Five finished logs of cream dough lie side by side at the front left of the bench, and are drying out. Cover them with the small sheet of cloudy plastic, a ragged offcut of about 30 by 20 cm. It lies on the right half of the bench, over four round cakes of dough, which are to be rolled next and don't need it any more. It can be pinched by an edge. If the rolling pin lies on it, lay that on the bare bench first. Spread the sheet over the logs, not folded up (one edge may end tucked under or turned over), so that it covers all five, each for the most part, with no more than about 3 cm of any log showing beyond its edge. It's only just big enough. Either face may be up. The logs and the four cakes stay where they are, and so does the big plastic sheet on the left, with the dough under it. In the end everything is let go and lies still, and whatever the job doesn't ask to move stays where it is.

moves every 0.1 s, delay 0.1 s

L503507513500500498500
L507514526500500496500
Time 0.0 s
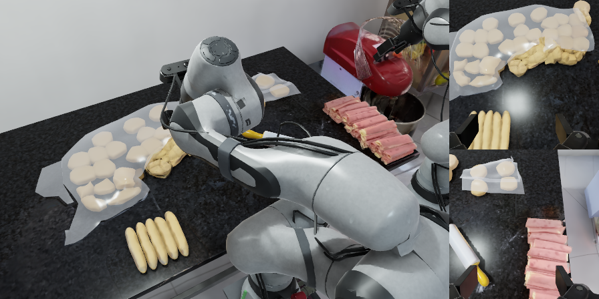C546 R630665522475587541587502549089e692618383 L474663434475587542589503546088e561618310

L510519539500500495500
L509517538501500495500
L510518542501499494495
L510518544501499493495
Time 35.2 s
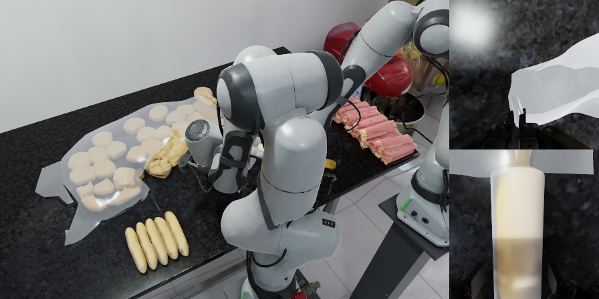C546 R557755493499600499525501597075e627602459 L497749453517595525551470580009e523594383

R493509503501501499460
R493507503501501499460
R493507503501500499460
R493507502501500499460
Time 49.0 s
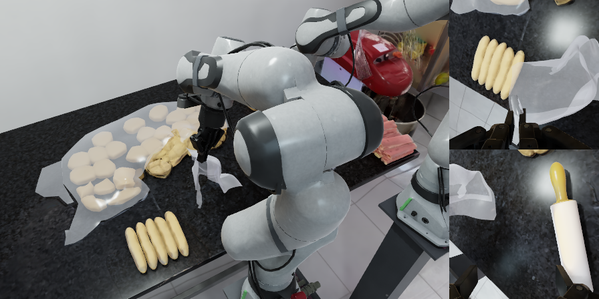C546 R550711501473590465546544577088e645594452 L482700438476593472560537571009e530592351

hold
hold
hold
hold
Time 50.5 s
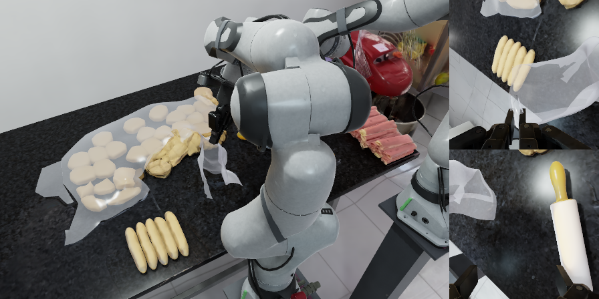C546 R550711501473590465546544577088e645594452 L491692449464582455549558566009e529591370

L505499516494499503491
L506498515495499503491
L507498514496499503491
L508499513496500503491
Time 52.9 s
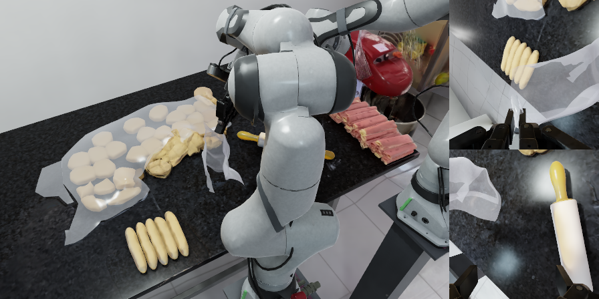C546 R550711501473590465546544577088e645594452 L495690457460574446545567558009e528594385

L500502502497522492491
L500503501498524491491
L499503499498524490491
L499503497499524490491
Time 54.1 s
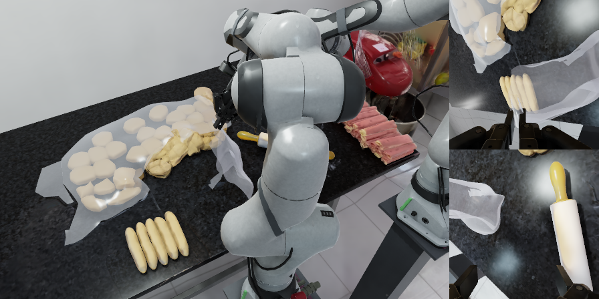C546 R550711501473590465546544577088e645594452 L493692465450579464583556507009e530592379

L495511507497512494491
L496511506498510495491
L496511507498510495491
L495510508498510495491
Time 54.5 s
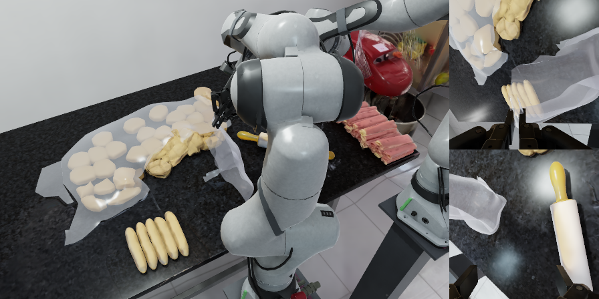C546 R550711501473590465546544577088e645594452 L492693467449580467585552495009e529593379

L495510509498510495491
L495510509498510495491
L496509507498508496491
L496508505499506497491
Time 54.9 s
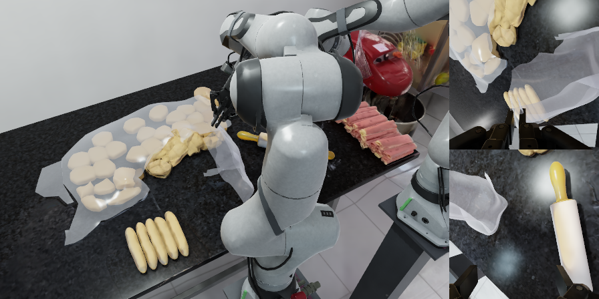C546 R550711501473590465546544577088e645594452 L491694469449581469586549487009e529593380

L497506504500504498491
L497506504501503498491
L498505503501502498491
L498505503501502498491
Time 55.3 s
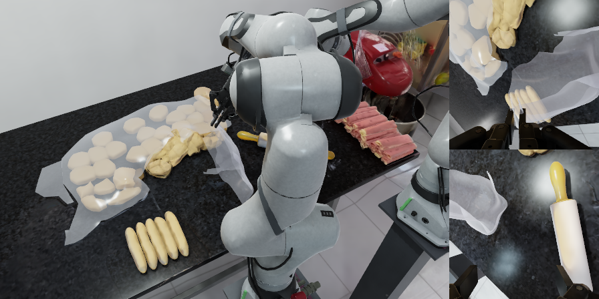C546 R550711501473590465546544577088e645594452 L491695470449581470586549484009e529593380

L498505501
L499504500
L500503498
L501502498
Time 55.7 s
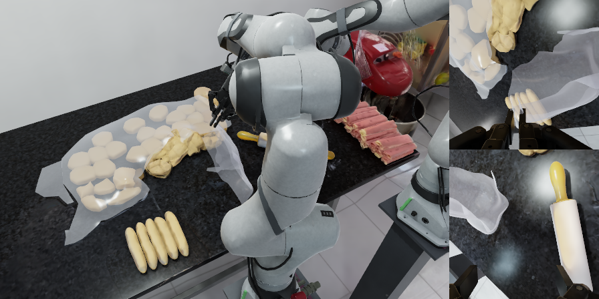C546 R550711501473590465546544577088e645594452 L490696471450581471586548483009e529593381

L501501498
L501500498
L501499498
L501499499
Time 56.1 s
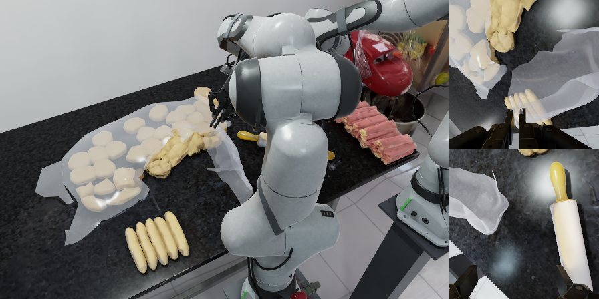C546 R550711501473590465546544577088e645594452 L490696471450581471586547483009e529593380

L501499499
L501499499
L501499499
L501499499
L501499499
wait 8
L495507494502496499491
L490515487503492499491
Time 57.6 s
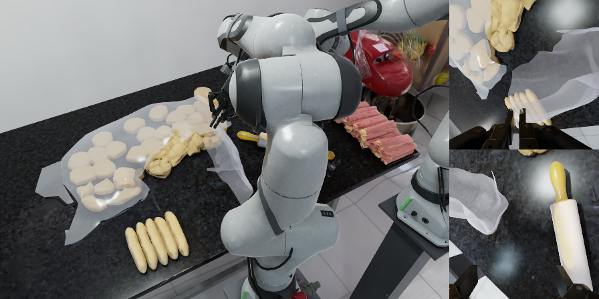C546 R550711501473590465546544577088e645594452 L490696470450582471586547483009e529593380

L486521480505489499491
L483523475506487499491
L484523472506487499491
L486522470507487499491
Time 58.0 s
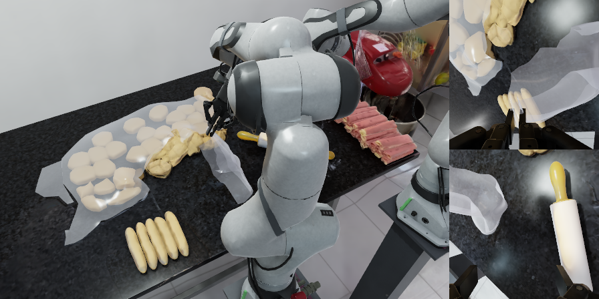C546 R550711501473590465546544577088e645594452 L486702466453583470588547494009e528592379

L488521470507487499491
L489520470507487499491
L489520470507487499491
L488520471506488499491
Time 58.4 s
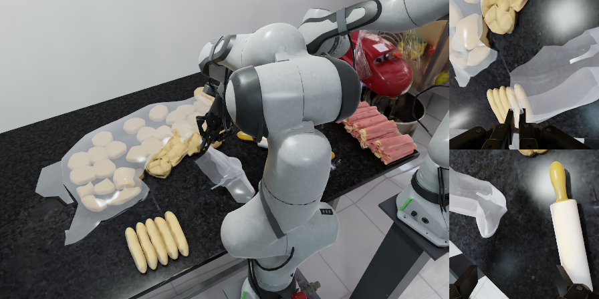C546 R550711501473590465546544577088e645594452 L482709457457585469588547508009e527592375

L488520471506488498491
L487520471506489498491
L486520472506489498491
L486520472506489499491
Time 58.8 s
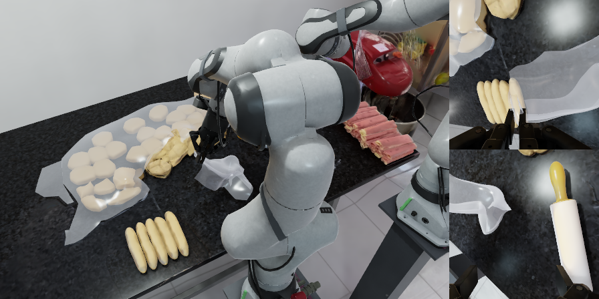C546 R550711501473590465546544577088e645594452 L479716449462587469587545520009e526591371

L486520473505490498491
L485520473505491497491
L485519475505492496491
L485516478505493496491
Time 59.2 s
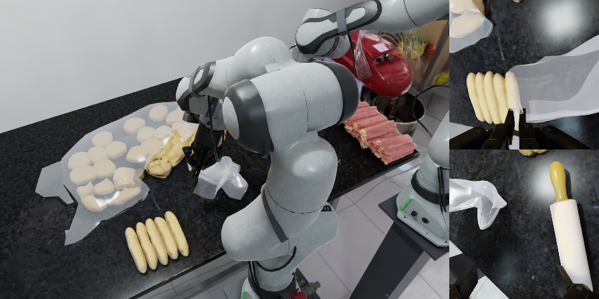C546 R550711501473590465546544577088e645594452 L475722441468590470586541531009e525591368

L488513482504495496491
L492507489503497497491
L493505491502498498491
L494505493502499498491
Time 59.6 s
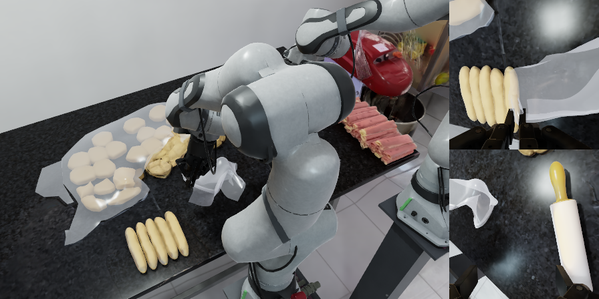C546 R550711501473590465546544577088e645594452 L472727435473592472585536538009e524591367

L494505493502499498491
L493505492502499497491
L493505492501499497491
L493504492
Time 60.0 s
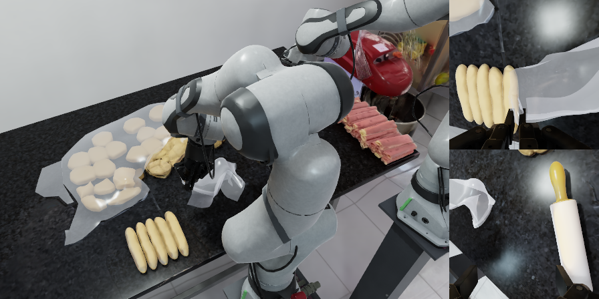C546 R550711501473590465546544577088e645594452 L471729433475593473585534540009e524591366

L493504493501499498491
L495502496
L496501497
L497500499
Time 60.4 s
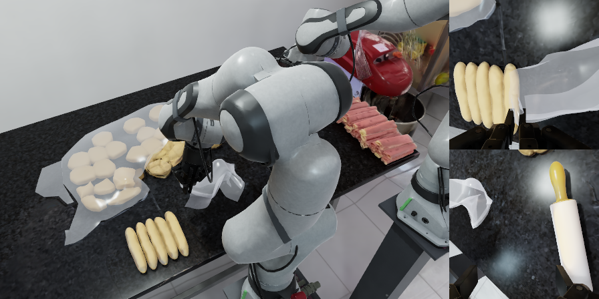C546 R550711501473590465546544577088e645594452 L470730432477594474585533542009e524591366

L497499499
L497499499
L497499499
L497499499
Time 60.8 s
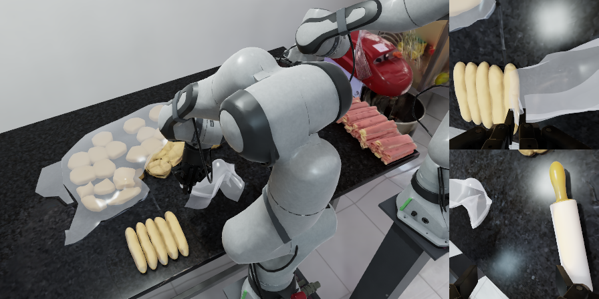C546 R550711501473590465546544577088e645594452 L470730432477594474585533542009e523591366

L498499500
hold
hold
hold
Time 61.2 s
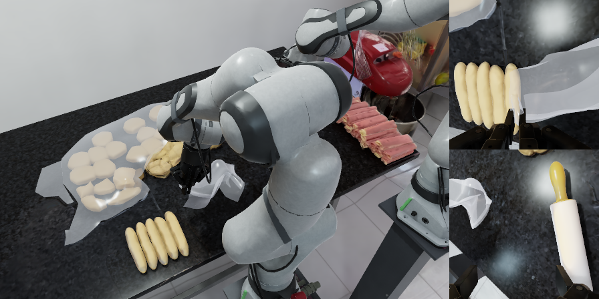C546 R550711501473590465546544577088e645594452 L469730431477594474585532541009e523591365

hold
R496501500499495506495 L501489504498505501491
R491501500499490513495 L503478508497510503491
R487501499498486519492 L505467511495513504491
R485501501497484522500 L506459512493515506491
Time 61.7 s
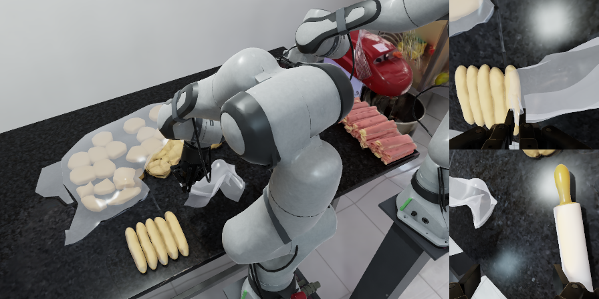C546 R548711500470588464540546579083e645594453 L470728432476594475587532537009e524591364

R485501502496484523491 L505456512492516507491
R485500502496483523495 L503456511492517508491
R484498502496482523491 L502457511492517508491
R482495503495482524500 L501457510492517508491
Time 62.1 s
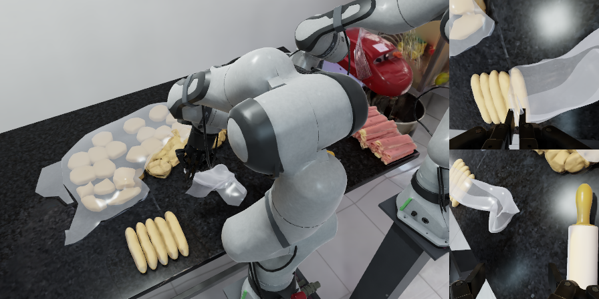C546 R545713500460581457518554582074e643596456 L472717437469592475591537521009e527591358

R479494503495482525492 L501457510492516508491
R478493504495482525495 L501457511492516508491
R477494504495482526492 L501456511492516509491
R476494503495482526495 L501455512492517509491
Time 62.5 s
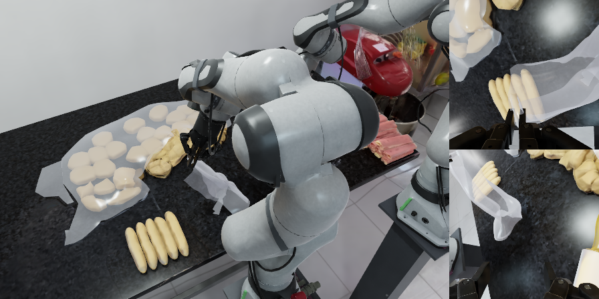C546 R542713499453570446493558581065e640598462 L474706440460589476591542504009e529591353

R474494502496486528500 L500454512493519508491
R472494502496489529500 L500454513494520507491
R471494500496492531500 L499453512494522506491
R471493500497493532500 L499452512495523506491
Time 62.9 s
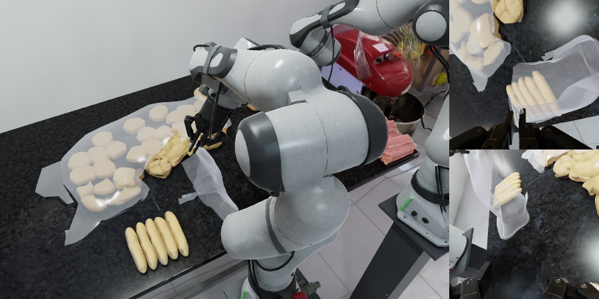C546 R536714498446557438470556577060e636603469 L475694444452586480588545484009e530592348

R471493499497494532500 L500451511495523505491
R471493500497495532500 L500450511495523505491
R470492500497495532500 L500450511495523505491
R470492501497495533500 L500451512495523506491
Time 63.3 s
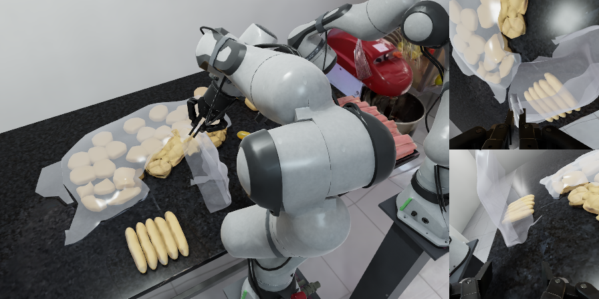C546 R530715495438540433451548573060e633608476 L476682448447584490580546462009e531594340

R470492501497496533500 L500452512495523506491
R470492502497496533500 L500452512495523505491
R470491503497497534500 L499452512495522505491
R470491504497497534500 L499452512495522505491e495506484
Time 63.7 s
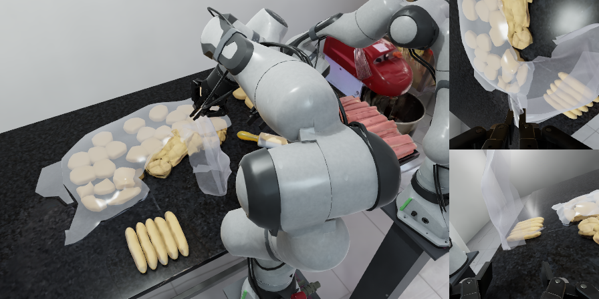C546 R523716492434521428437535569060e629616484 L478669453444583502567547442009e530596333

R471491505497497533500 L498455511496521505491e494506487
R474490507497498530500 L498460510496519504491
R477490509497499526500 L499467510497516504491
R483488511497501520500 L499478508497510503491
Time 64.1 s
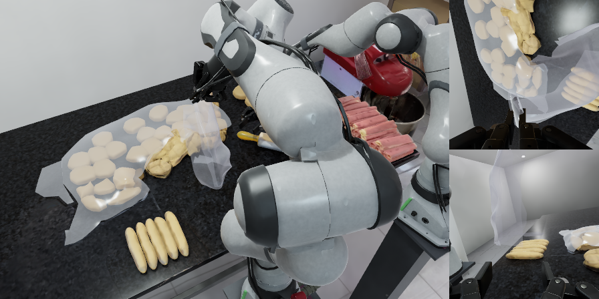C546 R517717490435504424426520565060e625626492 L478657455444582512552546428009e530598328

R485487511498501518500 L499482508498508503491
R488486511498501517500 L499484508497507503491
R488485510498501517500 L498484509498507503491
R490486510498501516500 L498484508498506503491
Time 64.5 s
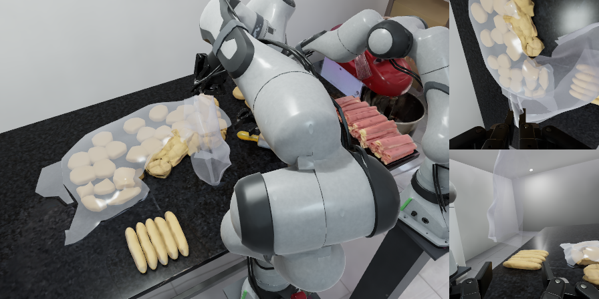C546 R514718489436495423423513563060e623633496 L479652457444582516544545422009e529599326

R490487510498502515500 L498485508498506503491
R491488510498502514500 L498486507498505502491
R492487510498502514500 L498486507499505502491
R493487510498502513500 L498487507499504502491
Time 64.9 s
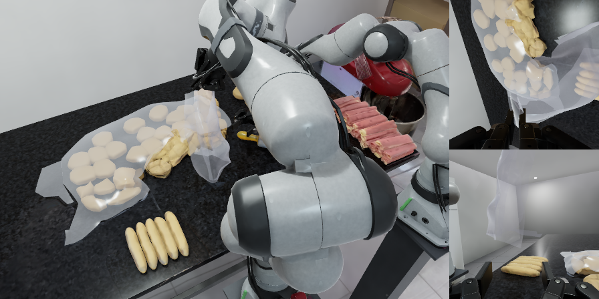C546 R512718489438490423422508562060e622637498 L479649458445581519539545419009e528600325

R494487511499502512500 L498490506499503502491
R496487512499502510500 L498493505
R497486512499503509500 L498495505
R498486511499503508500 L498496505
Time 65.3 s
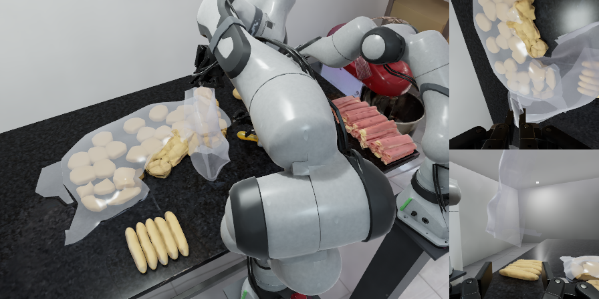C546 R510718489438488422421505562060e621639499 L479647458446581520536545418009e527600324

R498486510499502508500 L498496505
R499489509499502507500 L498496505
R499493506499502504500 L497496504
R499497503 L497497503
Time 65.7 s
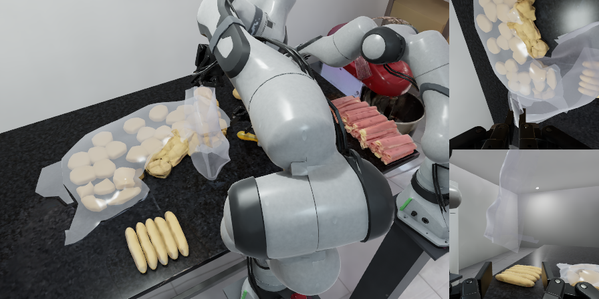C546 R510715491438484423422501563060e622640500 L479646459446581521535545418009e527600324

L497499502
L498500501
hold
hold
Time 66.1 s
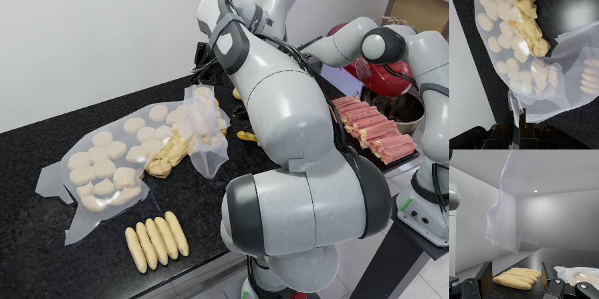C546 R510715492437482424423500564060e622640500 L478646459445581521534545417009e526600325

hold
hold
hold
hold
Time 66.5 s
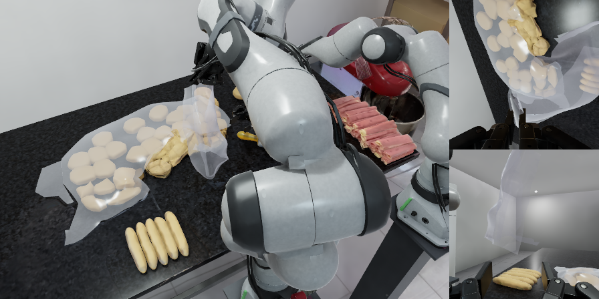C546 R510715492438482424423500564060e622640500 L478646459444581520535544418009e526599326

hold
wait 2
R498500500500498500500 L502500501501507501491
R495500500500496500500 L503500503503515502491
R493500500500494500500 L504501505504521503491
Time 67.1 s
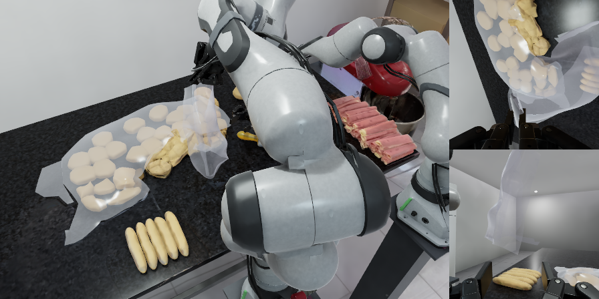C546 R510714492438482424423500564060e622641500 L478645460444580521534545417009e525600325

R492501500500492499500 L504503505505526503491
R492503499500490498500 L505505503505527503491
R493505500500490498500 L507505502506528502491
R493506500500490498500 L509505502506529502491
